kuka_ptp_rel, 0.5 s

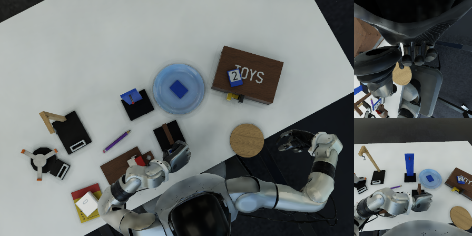R joints 60 -70 -25 20 36 5 69, 44 -325 88, 7 98 -19, -34 20 92, 39, tips -8 -65 138, -8 -117 135, 5 -76 88, 19 -80 86, 30 -85 75. L joints -24 33 -39 -42 67 -50 -47, 170 -11 102, 51 1 -86, -22 -97 -13, 52, tips -6 65 137, -7 132 135, 7 79 84, 22 81 85, 36 82 77. Camera 183 -22 1339, 6 -3 -100, -40 -92 0

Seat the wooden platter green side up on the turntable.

R: PTP_REL {A1 -8.65, A2 7.49, A3 11.26, A4 7.84, A5 0.63, A6 10.06, A7 -0.02}
R: GRIP(33.6)
R: SET_thumb({thumb_x 0.4, thumb_y -1.1, thumb_z -0.3})
R: SET_index({index_x 0.4, index_y 1.4, index_z -0.2})
L: GRIP(55.7)
